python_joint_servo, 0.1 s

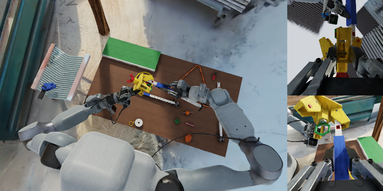R joints -141 -30 80 95 80 18 -52, 433 -74 496, 1 95 -31, 100 -3 -6, 21. L joints 66 -45 8 -101 100 21 -50, 381 26 503, 44 -76 47, 84 16 -52, 22. Camera 115 -83 1541, 23 7 -97, 30 -95 0
right.servo_j([-2.467, -0.520, 1.394, 1.654, 1.399, 0.318, -0.909])
right.gripper.move(0.021)
left.servo_j([1.152, -0.790, 0.136, -1.760, 1.743, 0.371, -0.868])
left.gripper.move(0.022)

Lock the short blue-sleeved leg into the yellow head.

right.servo_j([-2.461, -0.524, 1.397, 1.667, 1.400, 0.309, -0.894])
right.gripper.move(0.000)
left.servo_j([1.151, -0.791, 0.136, -1.759, 1.742, 0.370, -0.870])
left.gripper.move(0.000)
